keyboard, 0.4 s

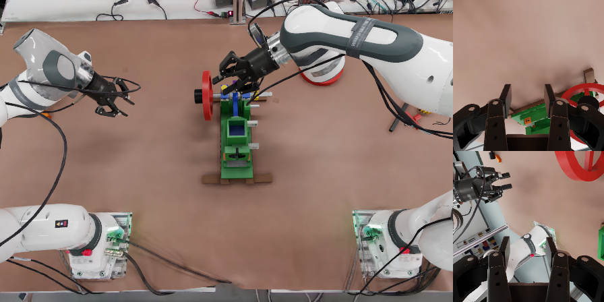R -34 685 437, -81 55 -19, 58 78 -23, 45. L -370 844 456, 40 91 -6, 43 -13 90, 42. Camera 1042, -3 94 33, 100 3 0

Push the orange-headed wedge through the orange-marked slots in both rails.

R> a7 f6 s1 x1 L> a45 f6 w8 i2 e3 j5 x1
